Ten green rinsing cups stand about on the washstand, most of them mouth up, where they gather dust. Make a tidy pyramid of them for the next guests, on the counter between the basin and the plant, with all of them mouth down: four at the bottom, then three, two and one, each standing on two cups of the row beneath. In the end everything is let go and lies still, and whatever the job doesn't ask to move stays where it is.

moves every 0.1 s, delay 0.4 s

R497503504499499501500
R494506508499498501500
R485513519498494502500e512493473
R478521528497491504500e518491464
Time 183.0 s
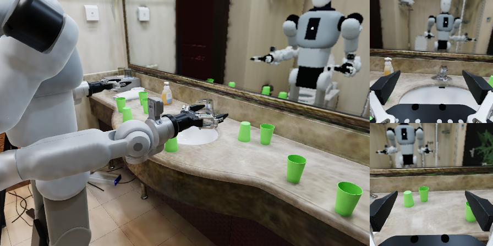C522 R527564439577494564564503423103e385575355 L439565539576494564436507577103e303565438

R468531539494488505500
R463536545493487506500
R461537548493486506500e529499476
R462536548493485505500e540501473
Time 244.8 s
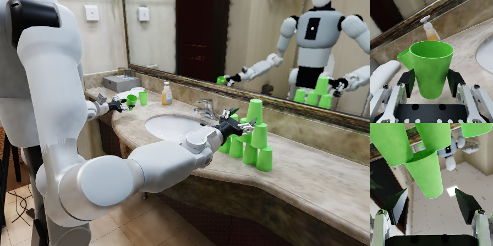C522 R558581460570491571434453559080e454568334 L432612597564509576439446558052e318581479

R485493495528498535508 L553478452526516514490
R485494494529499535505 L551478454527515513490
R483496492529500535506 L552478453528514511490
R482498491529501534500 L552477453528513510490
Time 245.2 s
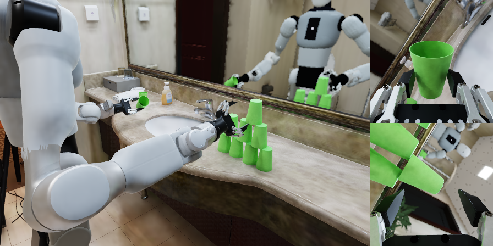C522 R552579460570498572469409527089e444572334 L452607577579503561471414543052e316578486

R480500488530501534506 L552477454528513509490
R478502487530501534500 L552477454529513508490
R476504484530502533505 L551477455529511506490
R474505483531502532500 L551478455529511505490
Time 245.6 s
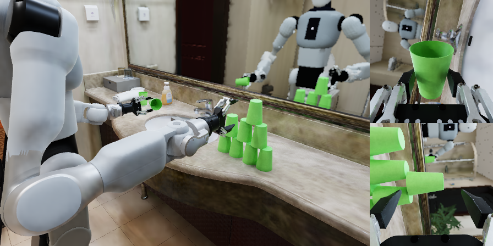C522 R545577459569502573513401491095e432575336 L470601560589498546491401513052e319578494

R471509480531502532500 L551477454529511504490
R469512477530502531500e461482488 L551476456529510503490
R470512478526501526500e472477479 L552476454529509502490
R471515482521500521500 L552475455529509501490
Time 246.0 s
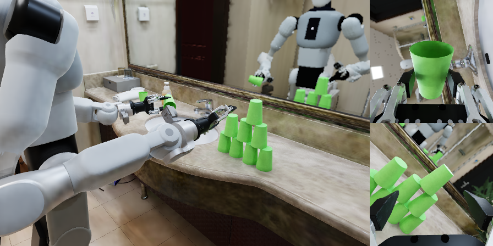C522 R535577453568502573559439447101e413576339 L493592538597493525502406466052e330579503

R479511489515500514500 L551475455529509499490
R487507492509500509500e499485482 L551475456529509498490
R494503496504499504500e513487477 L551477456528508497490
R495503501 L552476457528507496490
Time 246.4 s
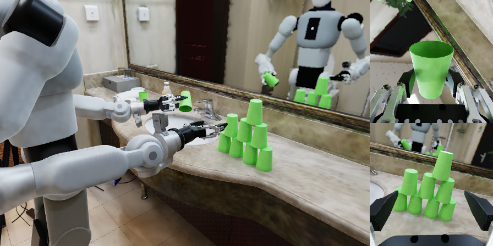C522 R524580444569499572572490431102e401571337 L513584519599490508498429430052e346580510

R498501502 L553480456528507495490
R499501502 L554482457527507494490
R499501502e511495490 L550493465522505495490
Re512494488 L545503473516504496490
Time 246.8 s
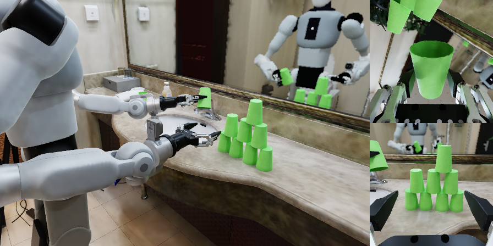C522 R521581442570498572572501430102e399567332 L531575502599486492487459410052e364579513

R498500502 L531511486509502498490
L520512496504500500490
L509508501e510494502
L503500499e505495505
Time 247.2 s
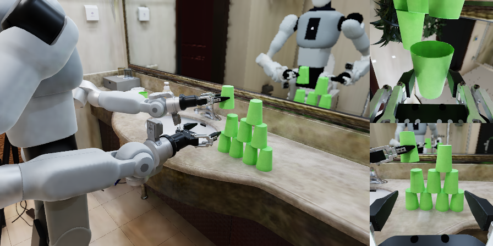C522 R521581442569498572572501431102e401566330 L553570483596483477476496403052e387575512

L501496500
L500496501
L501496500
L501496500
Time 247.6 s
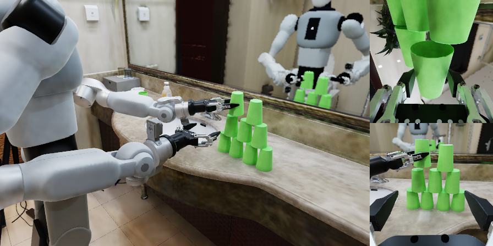C522 R521581442569499572572501431102e402565329 L558574481596484477476499403052e394573510

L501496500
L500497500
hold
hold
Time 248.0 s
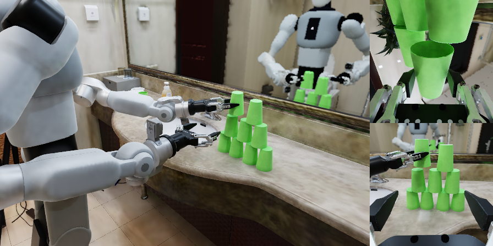C522 R521581442569498572572501431102e402565329 L558574482596484477476499403052e394573511

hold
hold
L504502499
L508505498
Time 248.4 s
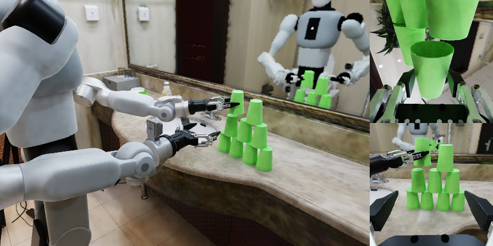C522 R521581442569498572572501431102e402565329 L558573482596483477476499403052e395572510

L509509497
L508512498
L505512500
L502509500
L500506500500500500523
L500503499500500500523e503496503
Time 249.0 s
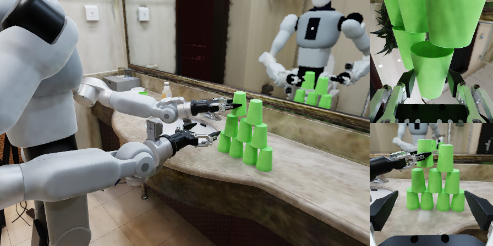C522 R521581442569498572572501431102e402565329 L561575481596483477476499403052e397572509

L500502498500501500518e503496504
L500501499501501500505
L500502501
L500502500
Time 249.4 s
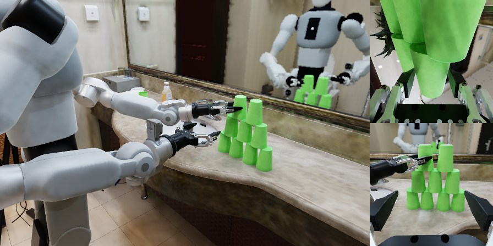C522 R521581442569498572572501431102e402565329 L561577481596483477476499403062e399572508

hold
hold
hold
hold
